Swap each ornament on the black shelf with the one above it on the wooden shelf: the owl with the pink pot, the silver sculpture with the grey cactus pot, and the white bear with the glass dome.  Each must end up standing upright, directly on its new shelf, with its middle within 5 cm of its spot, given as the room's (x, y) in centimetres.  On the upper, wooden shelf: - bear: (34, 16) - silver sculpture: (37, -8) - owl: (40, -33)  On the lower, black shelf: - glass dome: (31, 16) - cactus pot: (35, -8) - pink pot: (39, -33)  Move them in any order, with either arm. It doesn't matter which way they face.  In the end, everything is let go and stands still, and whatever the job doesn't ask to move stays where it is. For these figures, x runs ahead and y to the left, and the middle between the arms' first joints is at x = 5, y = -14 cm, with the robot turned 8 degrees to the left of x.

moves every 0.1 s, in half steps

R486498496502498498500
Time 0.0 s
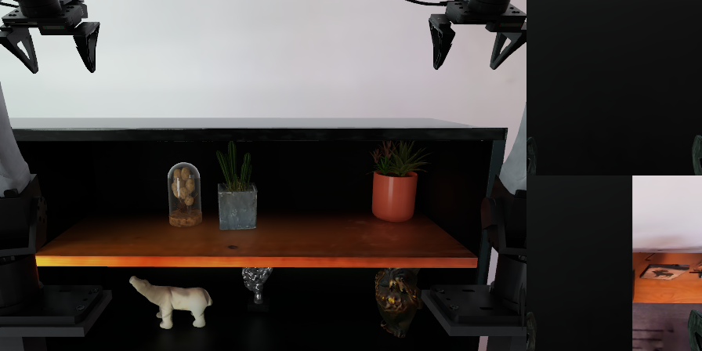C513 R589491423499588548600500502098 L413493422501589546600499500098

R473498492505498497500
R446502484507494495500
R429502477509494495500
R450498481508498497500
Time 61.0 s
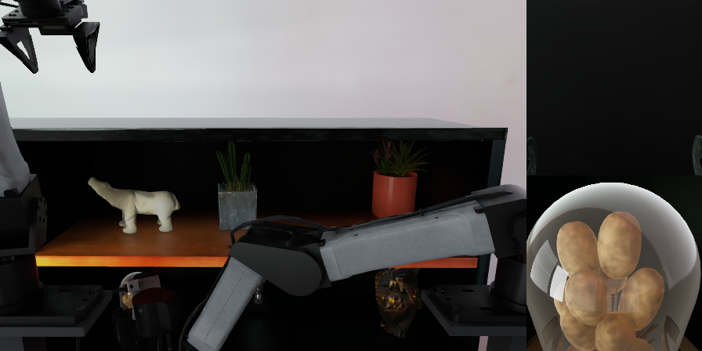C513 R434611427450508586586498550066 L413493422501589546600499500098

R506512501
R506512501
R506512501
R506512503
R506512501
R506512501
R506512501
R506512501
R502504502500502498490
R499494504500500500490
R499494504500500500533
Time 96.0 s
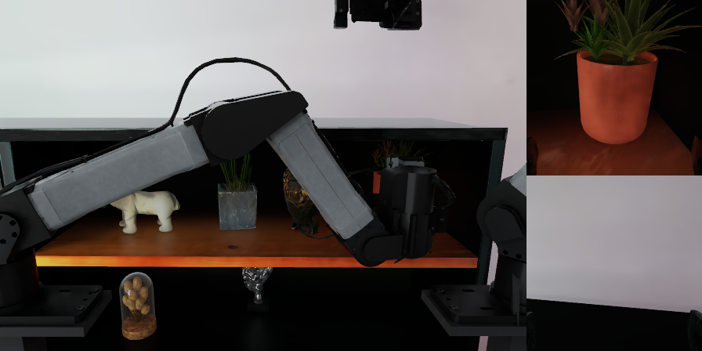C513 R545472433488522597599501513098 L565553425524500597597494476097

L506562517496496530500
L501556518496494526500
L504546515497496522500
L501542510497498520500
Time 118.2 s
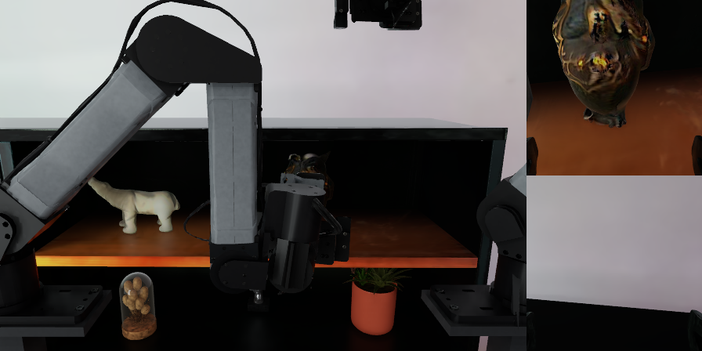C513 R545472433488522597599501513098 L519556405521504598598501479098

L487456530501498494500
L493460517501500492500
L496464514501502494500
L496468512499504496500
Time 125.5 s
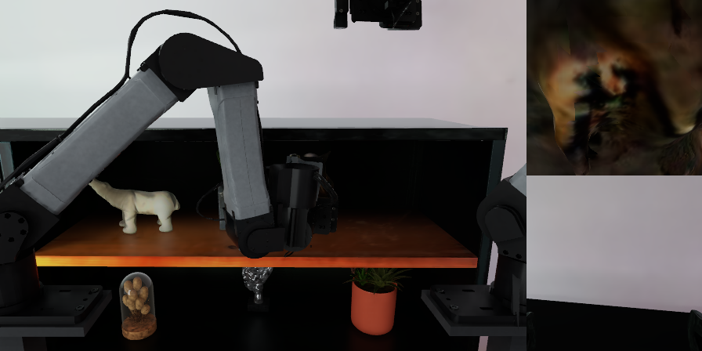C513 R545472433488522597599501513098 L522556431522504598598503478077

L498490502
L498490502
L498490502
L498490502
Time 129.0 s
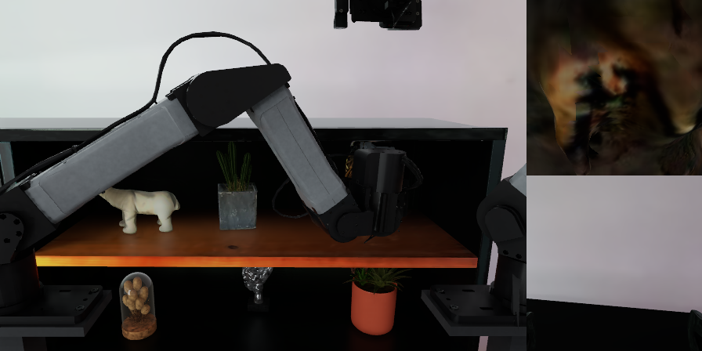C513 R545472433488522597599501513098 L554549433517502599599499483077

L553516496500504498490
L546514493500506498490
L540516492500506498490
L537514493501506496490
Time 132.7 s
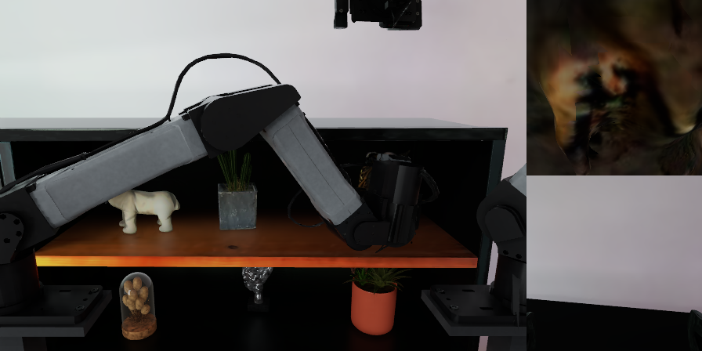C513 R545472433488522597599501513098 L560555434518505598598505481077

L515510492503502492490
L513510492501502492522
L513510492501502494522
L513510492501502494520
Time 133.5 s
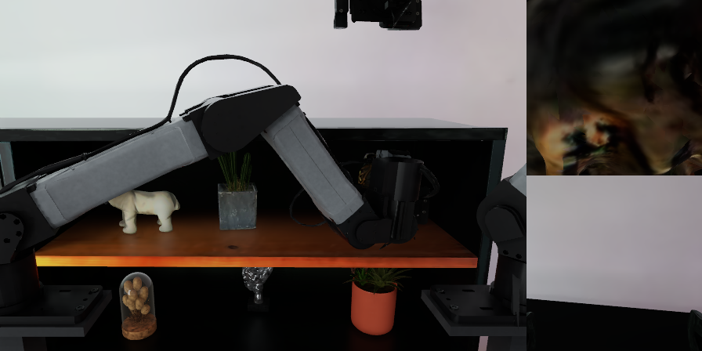C513 R545472433488522597599501513098 L561553435518503598598500481097

L495508453498504512500
L489508438498506512500
L494498428499508508500
L497492427500512502500
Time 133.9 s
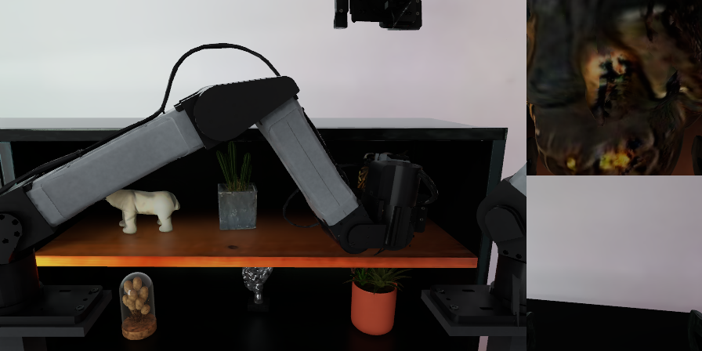C513 R545472433488522597599501513098 L558554428521505598598505479097

L494498430500514500500
L471506439498512500500
L452510444496510497500
L433510458497504495500
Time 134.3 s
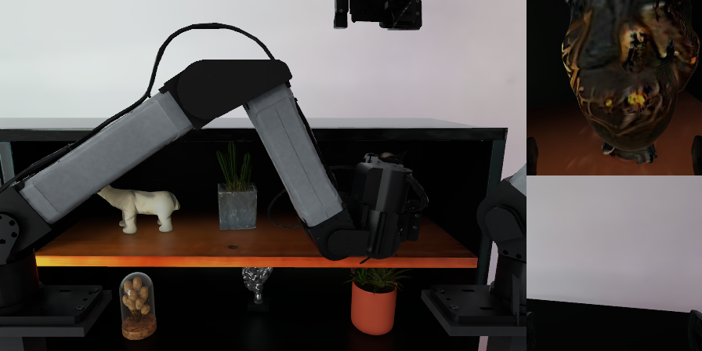C513 R545472433488522597599501513098 L551554419525506597597506475097

L427504471497496492500
L436502480498494490500
L431504490499490492500
L426506497499486492500
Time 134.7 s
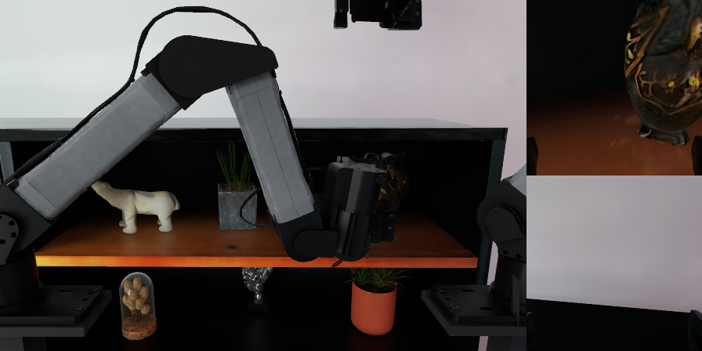C513 R545472433488522597599501513098 L539554417522506597597503477097

L425508503499484494500
L421510502499484494500
L412508505499484496500
L423510503499486496500
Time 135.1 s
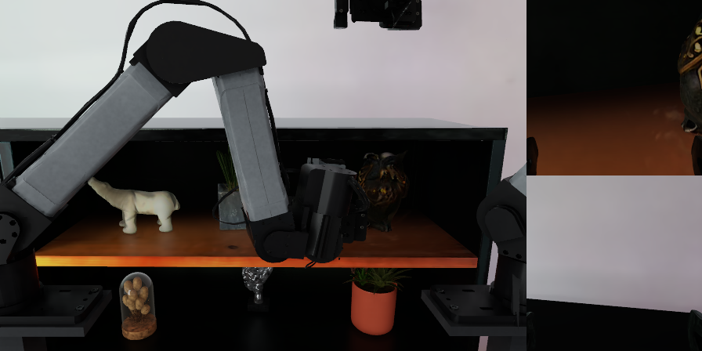C513 R545472433488522597599501513098 L526554418515507599599502484097

L423510501499484496500
L421510500499484496500
L427512499498486498500
L421512500498484498500
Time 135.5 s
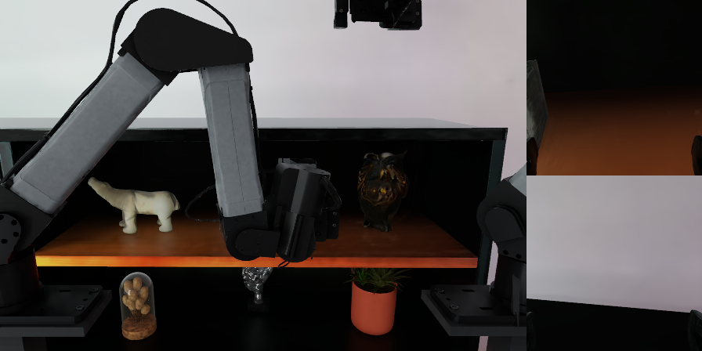C513 R545472433488522597599501513098 L514555418508507599600500492097

L419512500498484498500
L425512499498486500500
L425512499498486500500
L434512498500486500500
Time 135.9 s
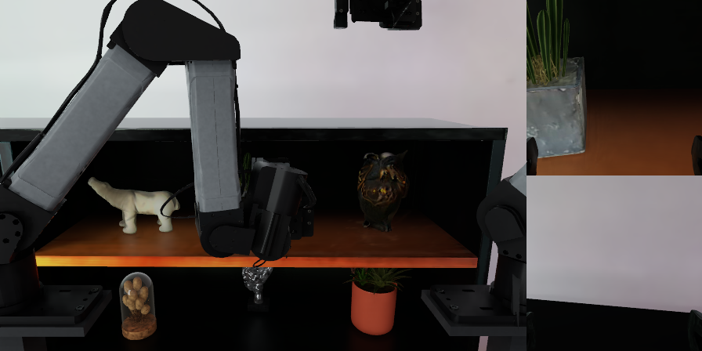C513 R545472433488522597599501513098 L503555419502508600600499498097

L436514497500486500500
L456514498500490500500
L462512496500492500500
L466510495500492500500
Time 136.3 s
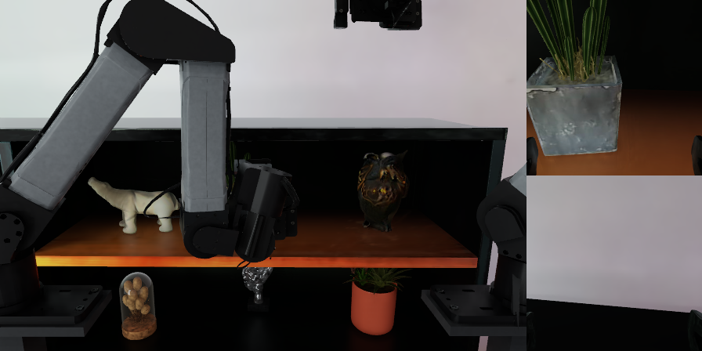C513 R545472433488522597599501513098 L496555419497507600600497503097

L465510493500492502500
L469510493499492504500
L477510495499494504500
L481508491502494502500
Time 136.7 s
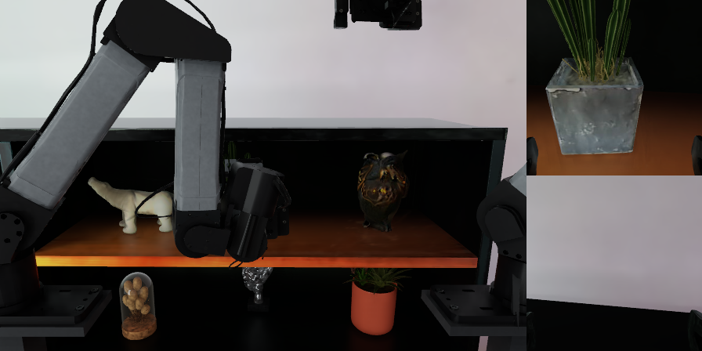C513 R545472433488522597599501513098 L492555419494507600600496506097

L484504485
L487510490
L493516495499496506500
L496518497499498506500
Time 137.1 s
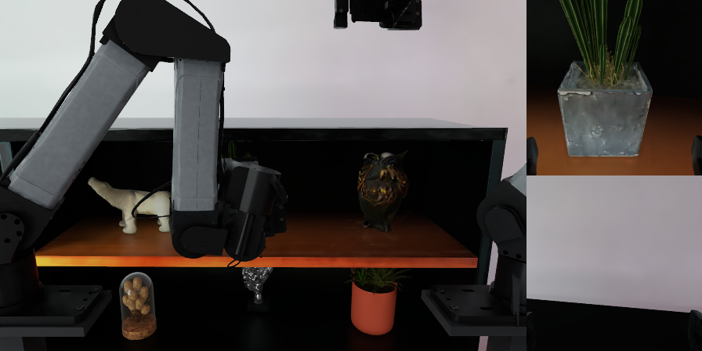C513 R545472433488522597599501513098 L490554418493506600600494508097

L499520496499498508500
L501520496499500508500
L501520494499500510500
L501522494497500510500
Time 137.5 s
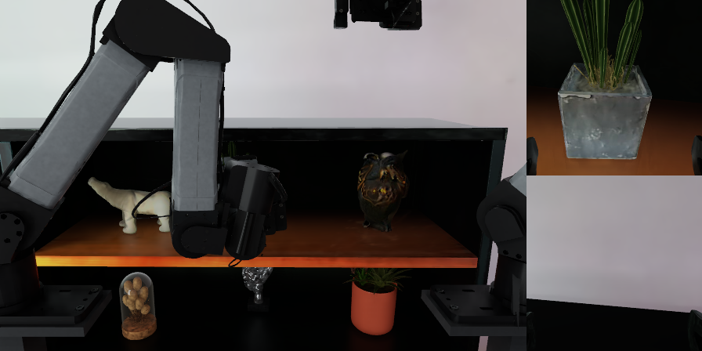C513 R545472433488522597599501513098 L491553418492505600599492508097

L499524494496500512500
L499526494496500512500
L499524494496500512500
L499524494496500512500
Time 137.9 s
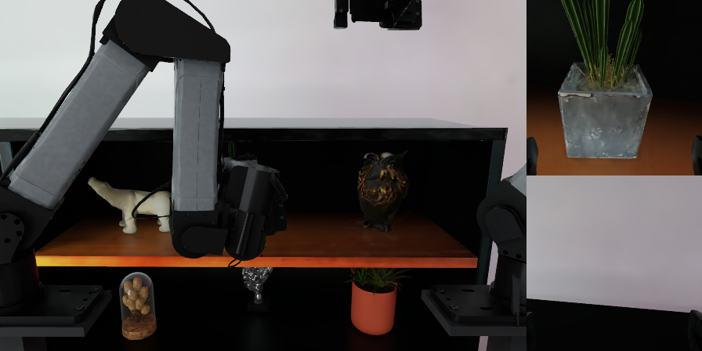C513 R545472433488522597599501513098 L490553418492506600599492508097

L501522494496500512500
L501522494496500512500
L501522496498500512500
L501520496498500512500
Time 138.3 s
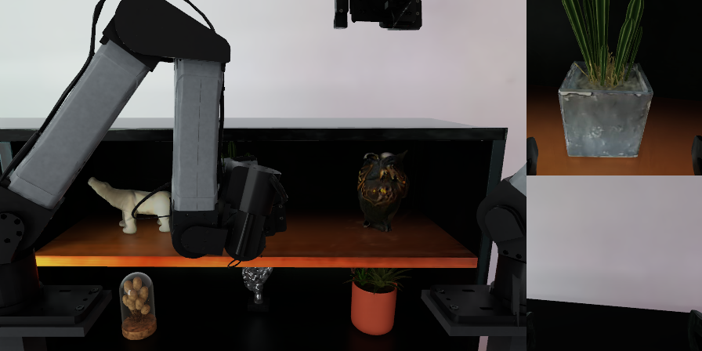C513 R545472433488522597599501513098 L490553418492506600599492508097

L501520494499500510500
L499524494496500512500
L499524494496500512500
L499524494496500514500
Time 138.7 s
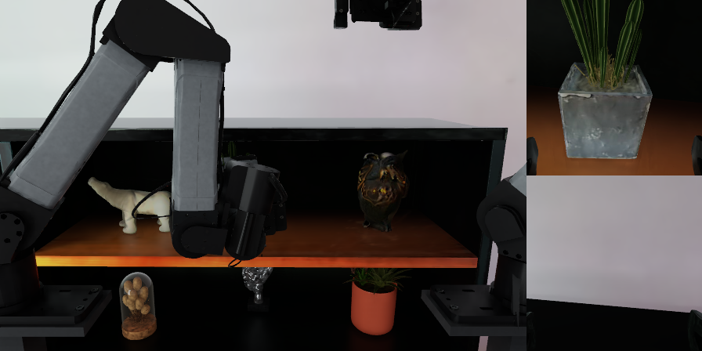C513 R545472433488522597599501513098 L490553418492505600599492508097

L499524494496500512500
L499524494496500512500
L501522494496500512500
L501522494496500512500
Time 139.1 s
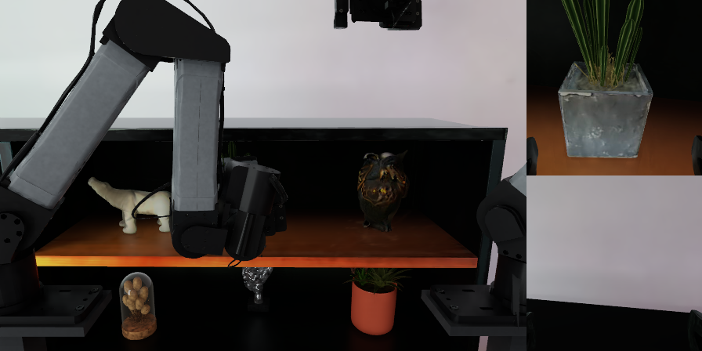C513 R545472433488522597599501513098 L490553418492506600599492508097

L501522496498500512500
L501520496498500512500
L501520494499500510500
L499524494496500512500
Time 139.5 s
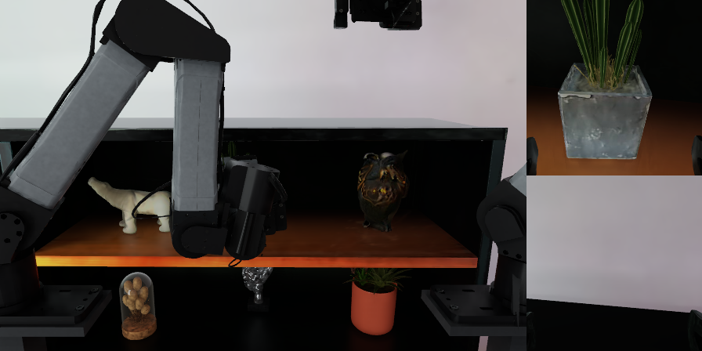C513 R545472433488522597599501513098 L491553418492505600599492508097

L499524494496500512500
L499524494496500512500
L499524494496500512500
L501524494496500512500
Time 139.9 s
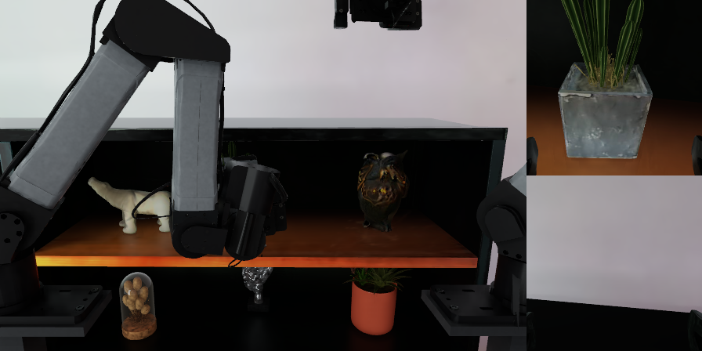C513 R545472433488522597599501513098 L490553418492506600599492508097

L495536505493500521500
L490550515490502529500
L493546533491502523500
L499540546491502519500
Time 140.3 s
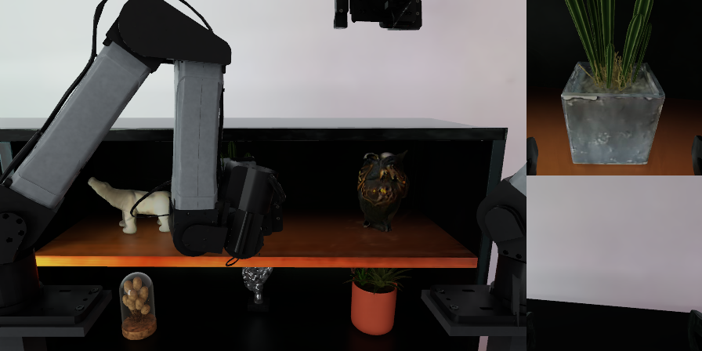C513 R545472433488522597599501513098 L489555422490507599599495510097

L505538551492504515500
L507536548492506513500
L507540531492508515500
L507542523492508515500
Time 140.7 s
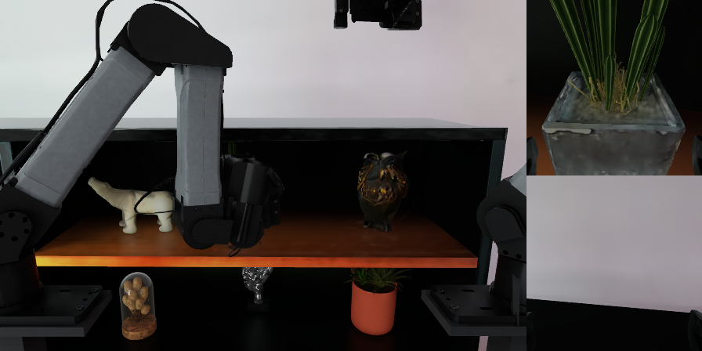C513 R545472433488522597599501513098 L488555430489508599599495512097

L507540519494508515500
L508538517494506513500
L506536515494506511500
L506534513494506511500
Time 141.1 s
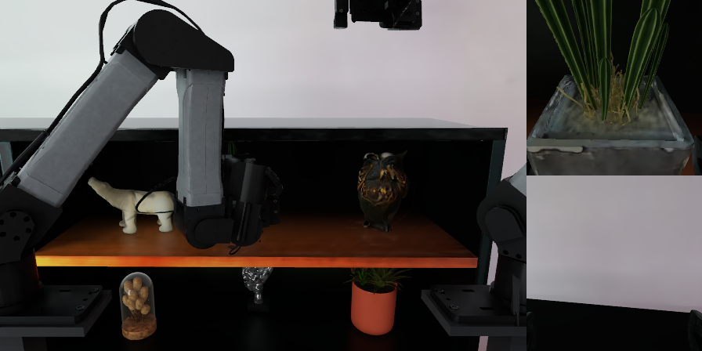C513 R545472433488522597599501513098 L488556434490508599599496511097

L505526507497504508500
L504520503497502506500
L504520499497502506500
L504524499495502507500
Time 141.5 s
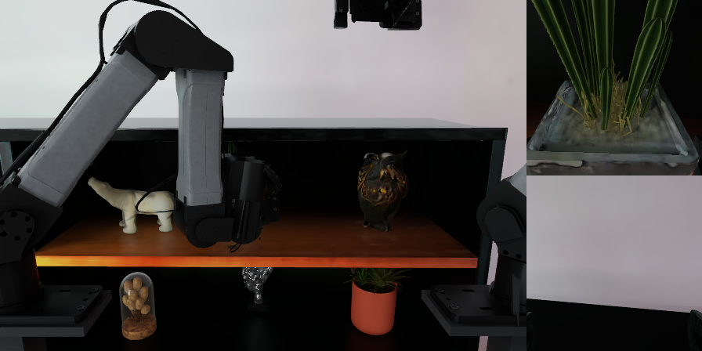C513 R545472433488522597599501513098 L488555435489507599599495511097

L504524499495502507500
L504524499495502507500
L504524499495502507500
L507524497495504507500
L505524497495502507500
L505524497495502507500
L503524496495502507500
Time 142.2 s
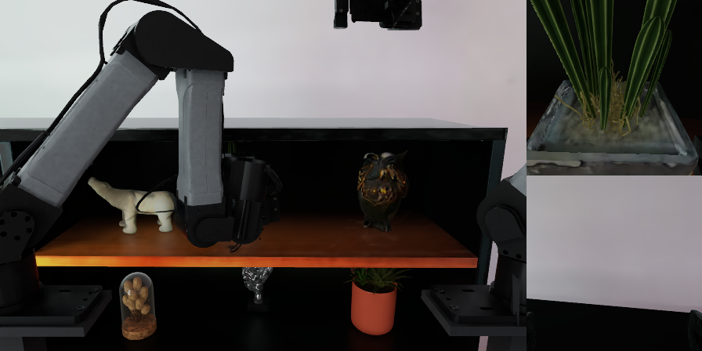C513 R545472433488522597599501513098 L488555435489507599599495511097

L505522497497502508500
L505522497497502508500
L505522497497502508500
L505524497495504507500
L505524497495504507500
L503524496495504507500
L503524496495502507500
L503524496497502508500
L501524496497502508500
L503524496497502508500
L503524496495502509500
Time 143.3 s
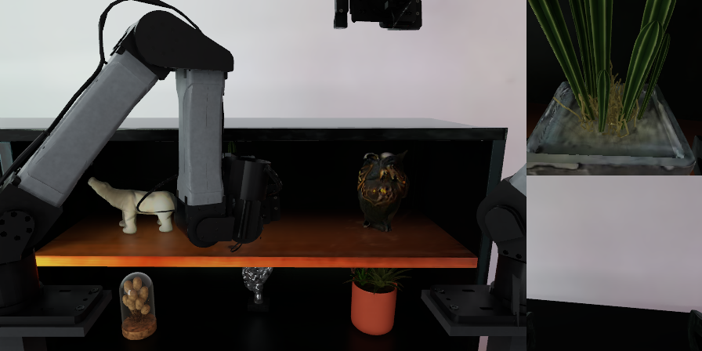C513 R545472433488522597599501513098 L488555435490507599599494511097

L503526496495502509500
L503526496495502509500
L503526496495502509500
L503524496495502509500
L503524496495502509500
L499536494492504515500
L495544493489504519500
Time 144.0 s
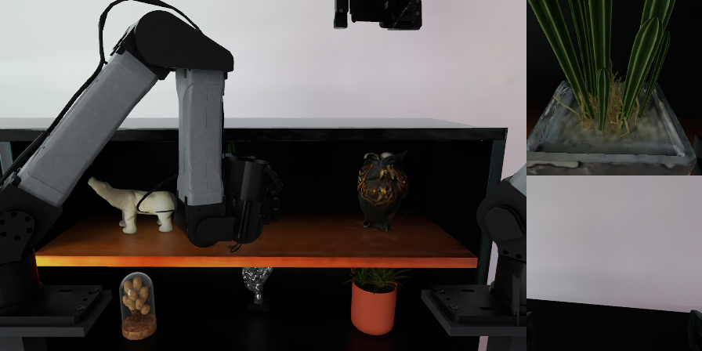C513 R545472433488522597599501513098 L488555435490507599599495511097

L493550491489504523500
L491550491489504523500
L491548491489502521500
L491542493489502519500
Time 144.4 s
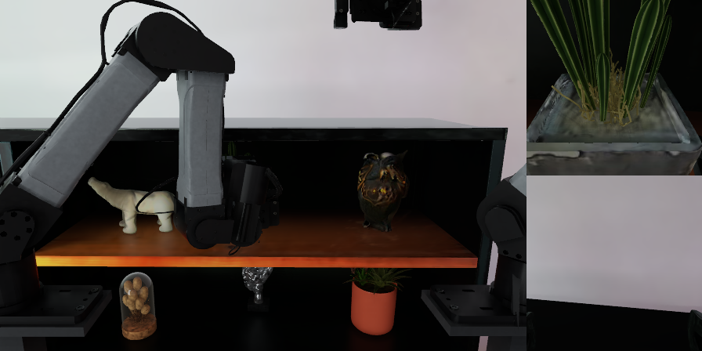C513 R545472433488522597599501513098 L488557435490508599599497510097

L493538493491502517460
L495536493492502515460
L495534493492502513460
L495534493492504513460
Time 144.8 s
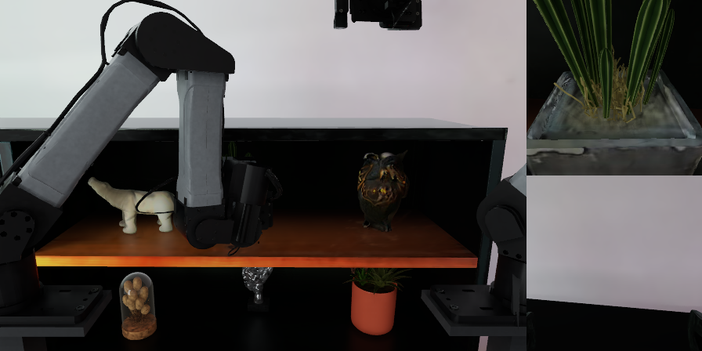C513 R545472433488522597599501513098 L488557434490509599599499511076

L495534493492504513460
L495534493492502513460
L499522496495502505490
L504508499500502500490
L504510499
L504510499
L504510499
L504510499
L504510499
L504510499
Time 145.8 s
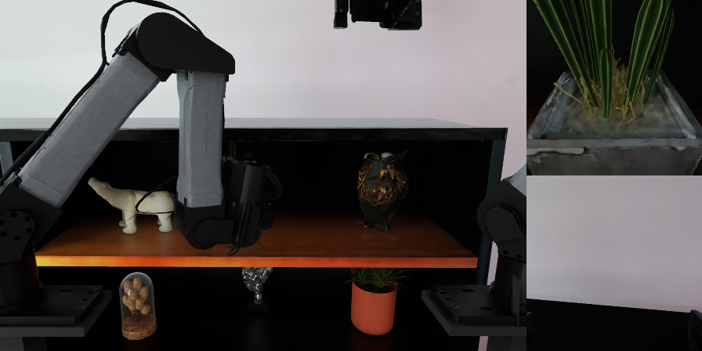C513 R545472433488522597599501513098 L488557434490509599599499511076

L504508499
L504510499
L504510499
L502508498
L504508499
L504510499
L502510498
L504510499
L504508499
L502510498
L504510499
L502510498
L502508498
L504508499
L504510499
L504510499
L504510499
L504508499
L502510498
L502508498
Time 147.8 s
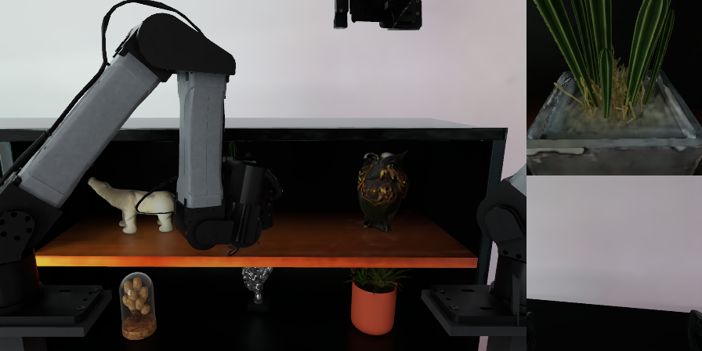C513 R545472433488522597599501513098 L488557434490509599599499511076

L502508498
L514476488504502488490
L524444477509502479490
L535444457509508479490
L544448436509512481490
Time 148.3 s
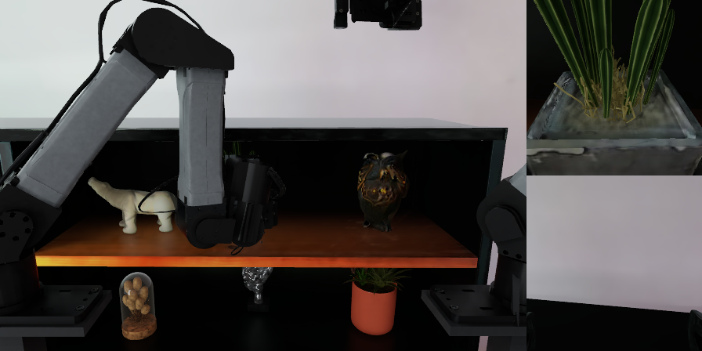C513 R545472433488522597599501513098 L492555431495508600600496506076

L540458423509512483490
L534466422506510487490
L528466423506510485490
L527464425506510485490
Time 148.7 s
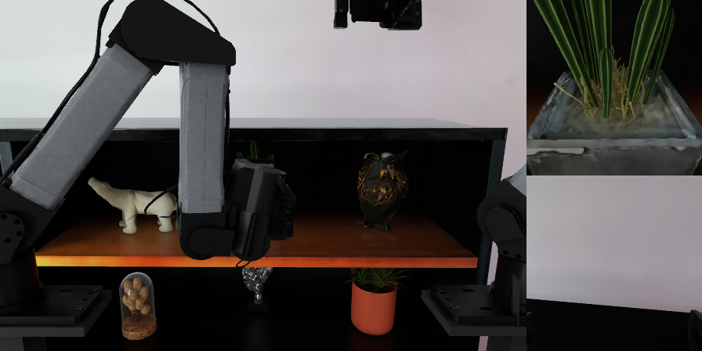C513 R545472433488522597599501513098 L499555418507508599600497493076

L527464425504510484490
L528462423504510484490
L528462423504512484490
L526468423504512486490
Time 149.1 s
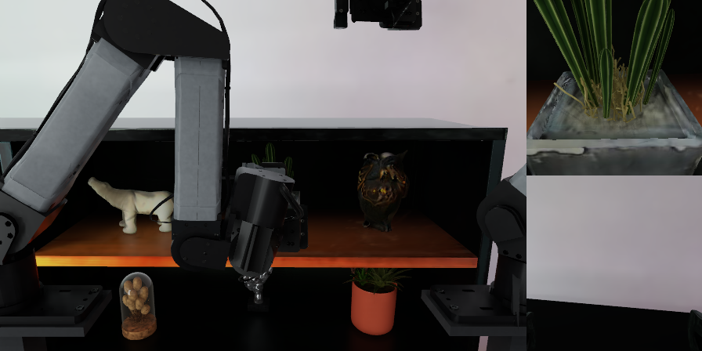C513 R545472433488522597599501513098 L506554405520508598598495481076

L525472425504512488490
L525470425502512486490
L529470425502514486490
L531468426502514486490
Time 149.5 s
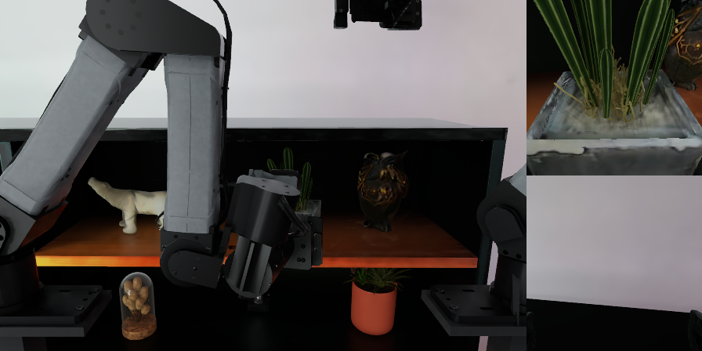C513 R545472433488522597599501513098 L512554392532507594595495468076

L522468449502508486490
L524478449501508490490
L527488441503510496490
L524492449502508498490
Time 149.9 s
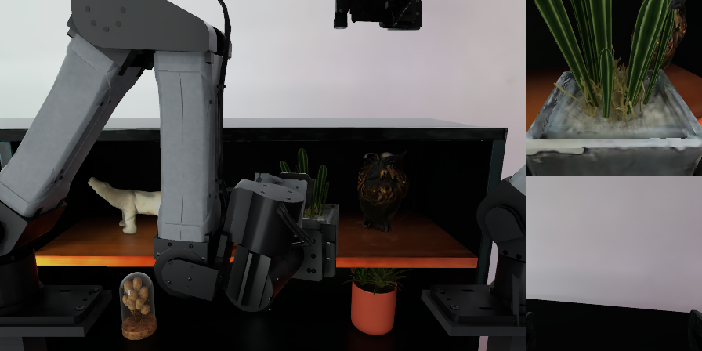C513 R545472433488522597599501513098 L517553382541506591591493459076

L528500448505508497490
L529506452505506497490
L528530462
L526546474499498492490
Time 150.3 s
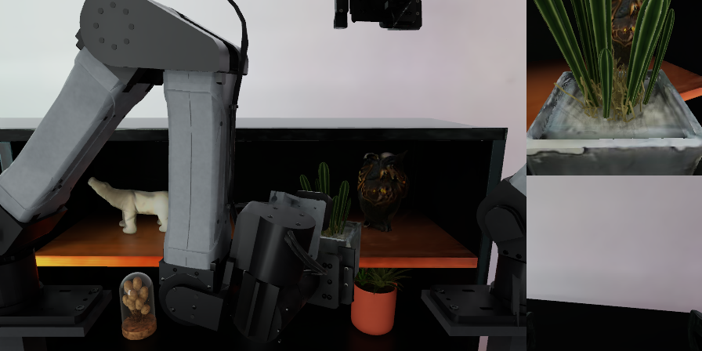C513 R545472433488522597599501513098 L523558375547506588588496453076

L514532486499494490490
L508540499497492492490
L507546505498490488490
L511560508496490487490
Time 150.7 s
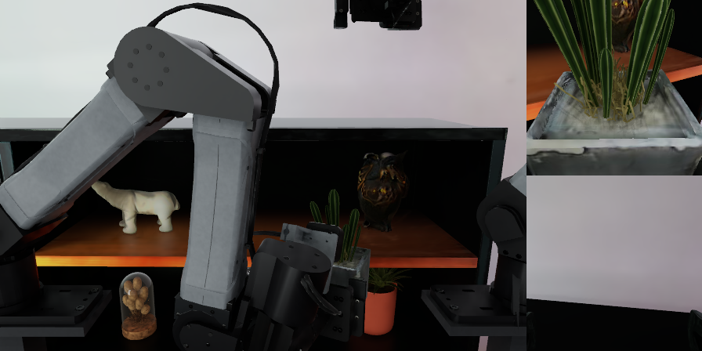C513 R545472433488522597599501513098 L526566373547506588588496453076

L508572511498488490490
L504572517497488492490
L507568521498486488490
L502542516498488488490
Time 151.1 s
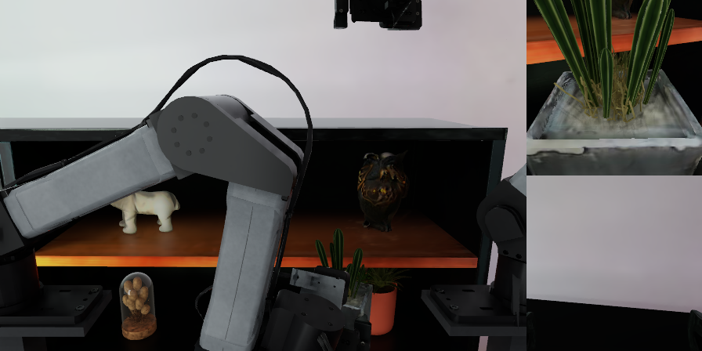C513 R545472433488522597599501513098 L528582375546508589589497455076

L501542518498486488490
L501546520498486488490
L504562525500484488490
L495548521501486492490
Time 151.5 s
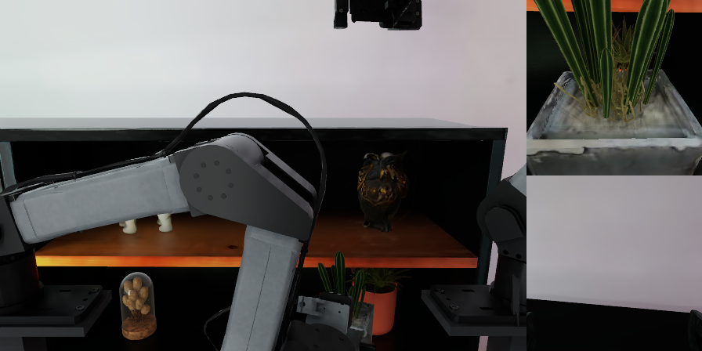C513 R545472433488522597599501513098 L530594377543508590590495458076

L489544533501484494490
L494538544501480492490
L499534546501478490490
L495530564503476494490
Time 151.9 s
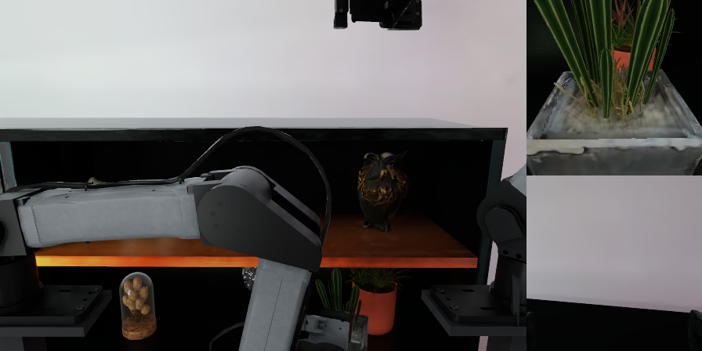C513 R545472433488522597599501513098 L531602384537507593593494463076

L489524575504474499490
L492510557504478499490
L493502562502480500490
L497498564502480502490
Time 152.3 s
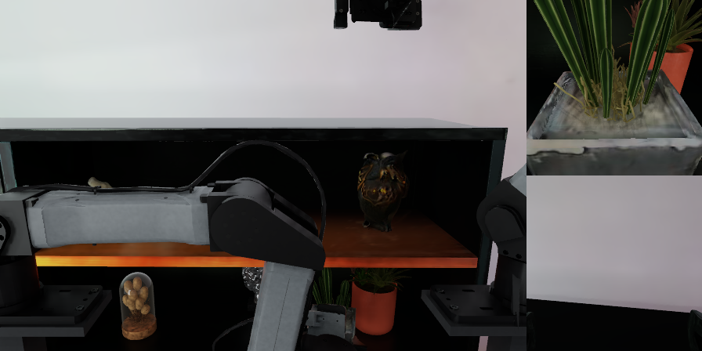C513 R545472433488522597599501513098 L530606395527507596596494473076

L499500577502480502490
L500502585502478500490
L491504590502478502490
L489506585501478504490
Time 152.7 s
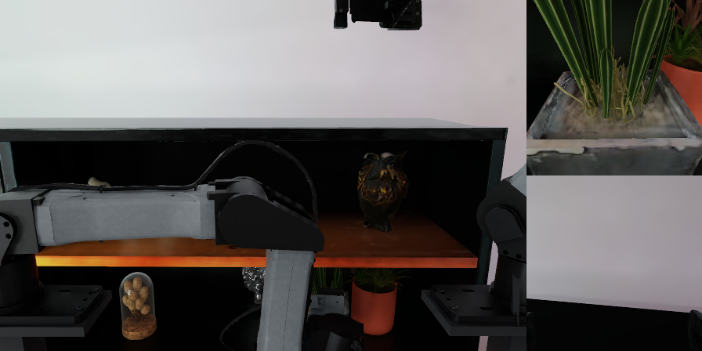C513 R545472433488522597599501513098 L530606409516506598598493484076

L492502582499480506490
L497498574499484504490
L500496555500488502490
L501496545500490500490
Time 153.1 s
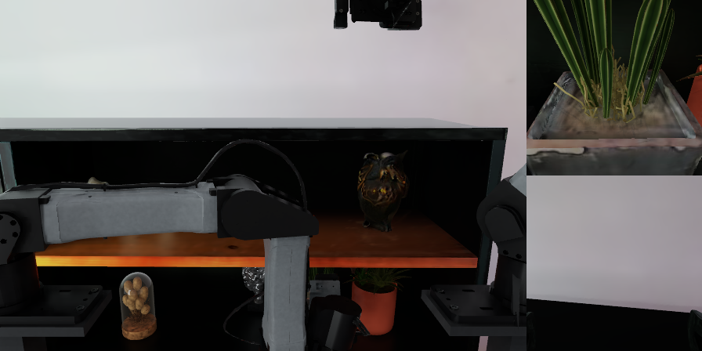C513 R545472433488522597599501513098 L529606421507507600600494493076

L501500535502492500490
L501502533502492502490
L498500526502492502490
L497502522499494504490
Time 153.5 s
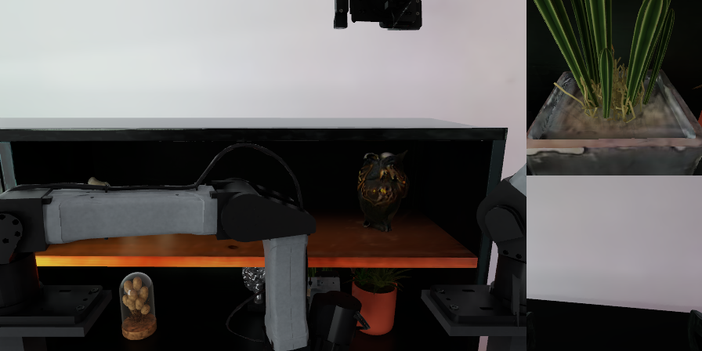C513 R545472433488522597599501513098 L528608425504507600600495496076

L498504516
L500506512500496502490
L500508512
L499506510500496502490
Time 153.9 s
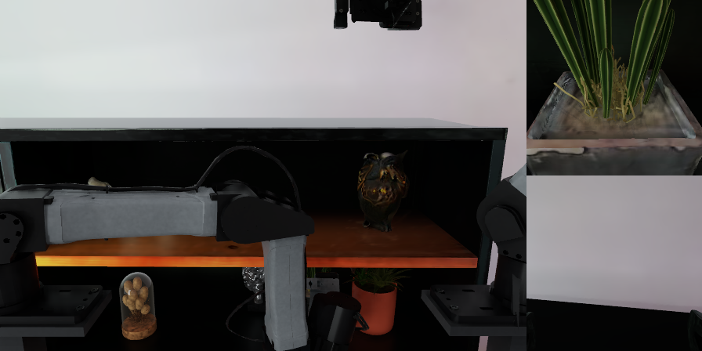C513 R545472433488522597599501513098 L528610427504508600600498496076

L497504506
L498502502499498504490
hold
L500496502
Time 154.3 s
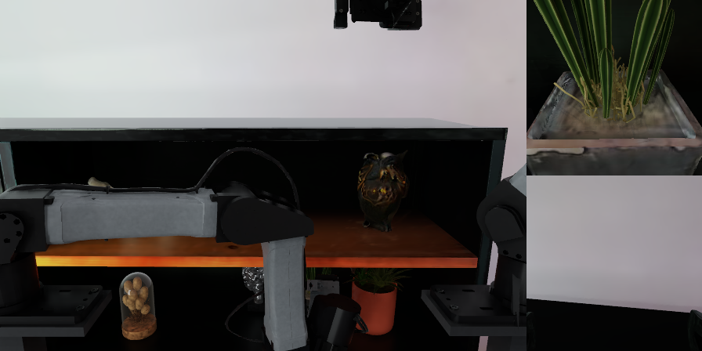C513 R545472433488522597599501513098 L528611427504509599600500496076

L500494502
L498492502
L498492502
L498492502
L498492502
L498492502
L498492502
L498492502
L498494502
L498494502
L498494502
L498494502
L498494502
L500494502
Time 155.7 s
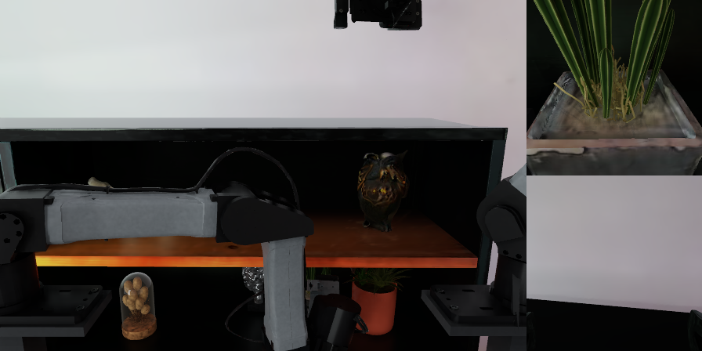C513 R545472433488522597599501513098 L528611427504509600600501496076

L500494502
L502494500
L502494500
L504494501
L504494501
L504494501
L504494501
L504494501
L504496501
L505494507
L506494511500500500490
